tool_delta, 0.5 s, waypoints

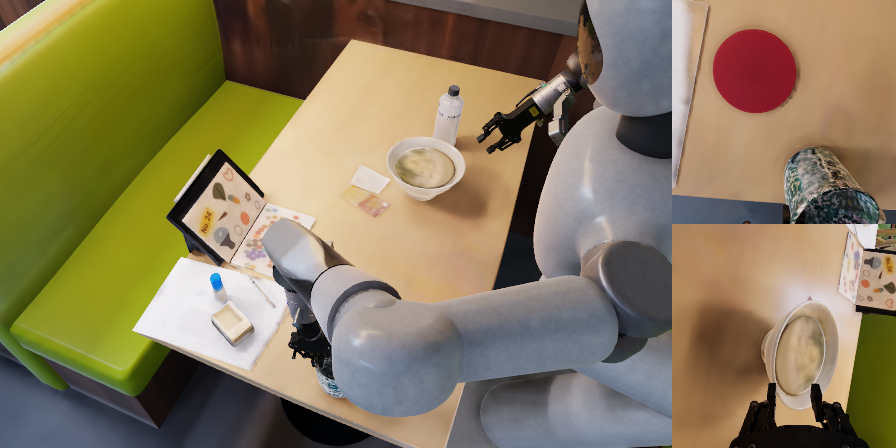R 363 816 955, -72 67 -16, -69 -72 10, 35. L -34 911 443, 12 97 -19, 98 -15 -14, 5. Camera 987, 0 76 65, 100 0 0

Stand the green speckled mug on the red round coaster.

R500500500500500500501 L496504471500500500495
